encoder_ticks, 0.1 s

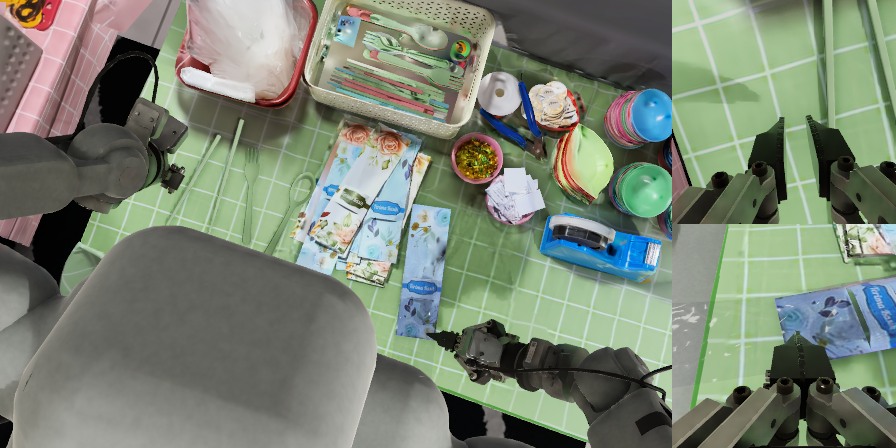R joints -65 41 -21 69 4 29 -38, 171 -171 27, 0 74 -67, 100 0 0, 0. L joints 48 -32 41 -96 -85 25 -34, 268 286 39, 17 -2 -99, -15 -99 -1, 13. Camera 65 -57 1495, 15 5 -99, 34 -94 0
1307,2510,1810,2836,2093,2374,1615,0,2592,1680,2519,954,1084,2335,1663,13

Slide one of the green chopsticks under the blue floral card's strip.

1307,2510,1810,2836,2093,2374,1615,0,2581,1656,2540,955,1075,2327,1640,13
